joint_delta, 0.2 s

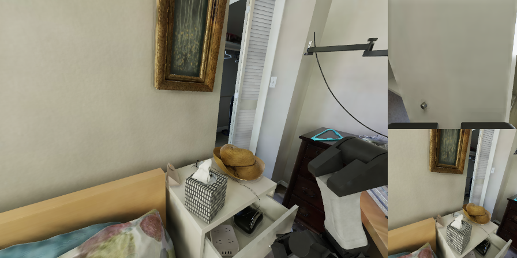R joints 25 164 49 57 44 -40, 322 -1 -79, 64 -46 -61, 47 -39 79, 0. Camera 441 535 482, 42 -85 -33, -89 -46 5

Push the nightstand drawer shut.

R461542555596510404500
